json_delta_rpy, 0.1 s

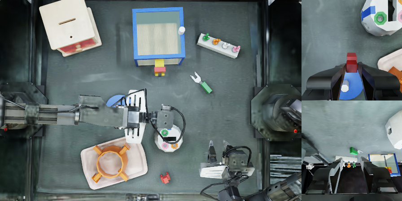R -101 -223 115, 73 2 -68, -2 100 2, 34. L -15 27 103, -1 -21 -98, -100 5 0, 18. Camera 0 -2 870, 5 0 -100, 1 -100 0

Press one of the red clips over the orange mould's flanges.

{"right": {"grip": 0.56}, "left": {"position": {"x": -19.6, "y": 13.6, "z": 12.6}, "rotation": {"roll": 0.1, "pitch": 0.1, "yaw": -3.7}, "grip": 0.00}}
